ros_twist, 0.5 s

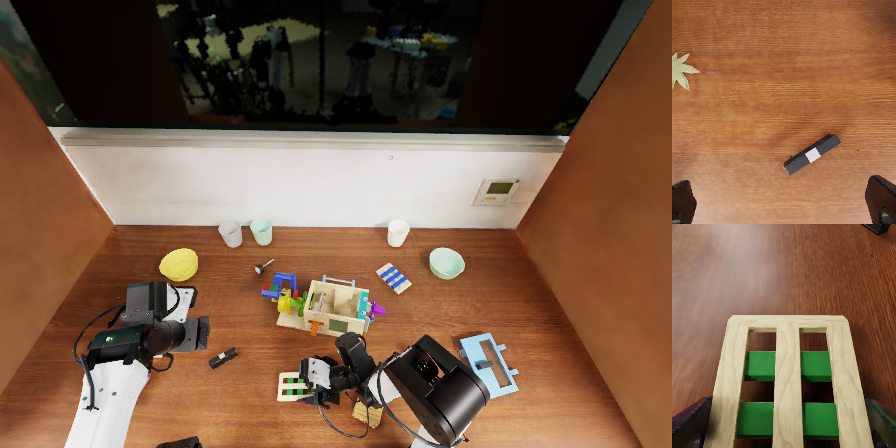R 177 26 31, -1 86 -51, 100 2 2, 66. L 248 282 202, 49 1 -87, 2 -100 -1, 79. Camera -57 -32 886, 69 -3 -73, -1 -100 3

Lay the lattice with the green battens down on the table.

right_twist: {linear: {x: 0.000, y: 0.000, z: 0.001}, angular: {x: 0.00, y: 0.00, z: 0.00}}
right_gripper: {position: 0.059}
left_twist: {linear: {x: 0.000, y: 0.000, z: 0.000}, angular: {x: 0.00, y: 0.00, z: 0.00}}
left_gripper: {position: 0.079}
